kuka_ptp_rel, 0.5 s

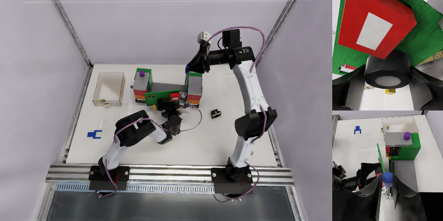R joints 12 110 126 -59 -67 -41, 391 -75 364, 9 96 -26, 100 -9 1, 18. L joints -59 124 54 72 -68 60, 361 37 110, 99 16 1, 9 -50 -86, 66. Camera -173 12 956, 50 1 -87, 2 -100 -1

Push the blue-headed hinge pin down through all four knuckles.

R: GRIP(0.0)
L: PTP_REL {A1 0.29, A2 1.91, A3 2.70, A4 -0.80, A5 0.29, A6 -0.02}
L: GRIP(25.2)
